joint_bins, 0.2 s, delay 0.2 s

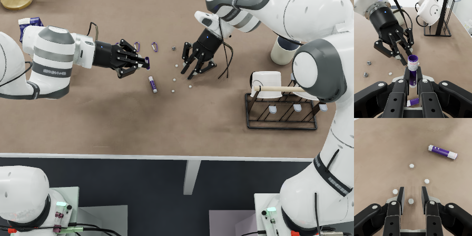R joints 4 30 17 -106 38 106 -134, 450 -63 31, -55 53 -64, 69 72 -1, 29. L joints 0 -6 -22 -145 -91 121 135, 422 76 132, 6 -91 -41, -100 -7 0, 12. Camera -146 -27 998, 40 0 -91, 2 -100 1

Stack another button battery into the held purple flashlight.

128 127 128 126 129 130 127 84 128 128 128 128 128 128 128 0
